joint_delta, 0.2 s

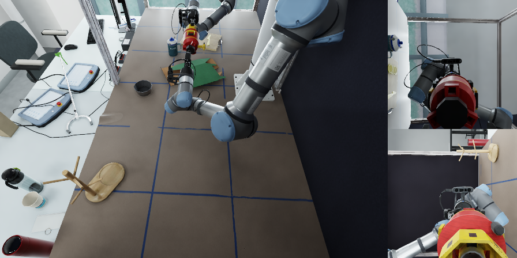R joints 44 -62 83 25 121 120, 438 -97 355, 1 100 -9, 0 -9 -100, 71. L joints -43 -124 -67 -231 -115 -124, 449 132 328, -3 -99 11, -2 11 99, 70. Camera 397 1103 1008, 1 -57 -82, -100 -3 1

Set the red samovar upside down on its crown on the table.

R497503499498499497460 L503502499494506494499
